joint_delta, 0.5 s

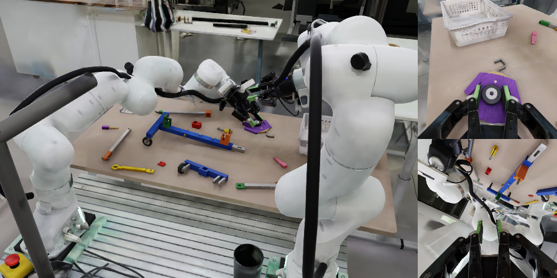R joints 15 -18 -4 -142 76 121 32, 448 -135 233, 12 89 -44, -86 -13 -50, 27. L joints -29 66 7 -46 -68 100 115, 615 -133 23, -38 -78 -50, -90 44 -1, 40. Camera -731 -326 829, 80 24 -55, 29 -96 0

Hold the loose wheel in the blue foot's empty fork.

R501499500500500501502501 L503444494443496479459461
